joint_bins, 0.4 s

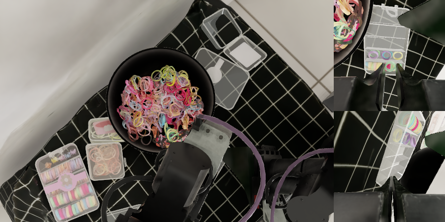R joints 93 108 37 25 36 -61, 109 -37 16, 57 58 -58, 38 45 81, 0. L joints -68 99 56 -15 8 -2, 117 37 43, 7 -55 -84, -94 -32 13, 17. Camera 138 68 792, 13 -11 -99, -68 -73 -1

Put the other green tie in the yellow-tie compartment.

128 128 128 128 128 128 0 128 132 124 132 129 133 32
